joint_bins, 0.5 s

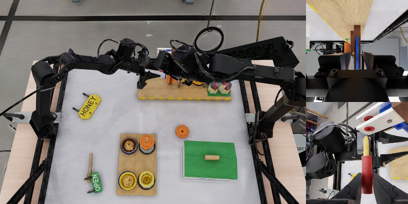R joints -14 91 84 -33 21 80, 168 -33 273, 51 61 -60, -1 -70 -72, 12. L joints 38 117 70 15 34 19, 248 -21 113, -1 -91 -42, 100 -1 0, 29. Camera -314 8 1000, 43 -1 -90, 0 -100 1

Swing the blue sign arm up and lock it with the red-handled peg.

129 129 130 127 128 128 0 127 131 131 128 127 129 89
